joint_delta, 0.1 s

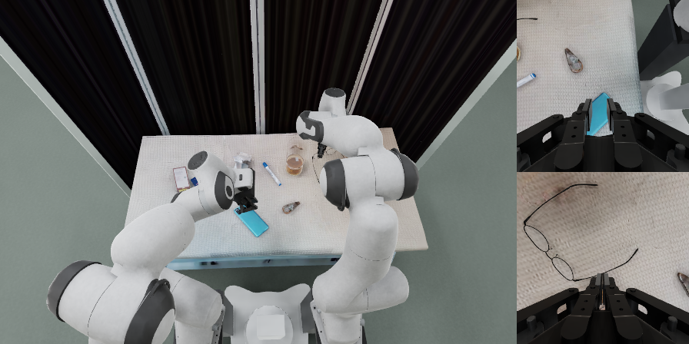R joints 5 24 -6 -111 4 128 60, 588 -255 130, -12 1 -99, -94 32 12, 1. L joints -23 -26 0 -161 -39 138 53, 325 38 224, -2 -45 -89, -100 4 0, 19. Camera -134 13 1240, 50 0 -87, -3 -100 -2

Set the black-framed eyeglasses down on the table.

R489544504563493476414540 L500500500500500500500499
